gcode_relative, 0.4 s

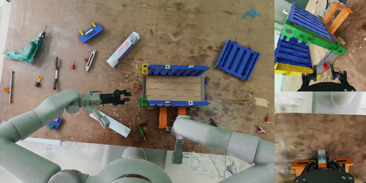R 222 -153 49, -13 -2 -99, -14 99 0, 16. L 352 95 106, 26 -91 -33, -60 11 -79, 31. Camera 265 32 1150, 12 2 -99, 16 -99 0

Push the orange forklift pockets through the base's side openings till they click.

T1 G91 G1 X9.3 Y1.3 Z0.2 A0.2 B-3.1 C-0.2 S0.0
T2 G91 G1 X0.0 Y0.0 Z0.0 A0.0 B0.0 C0.0 S31.6
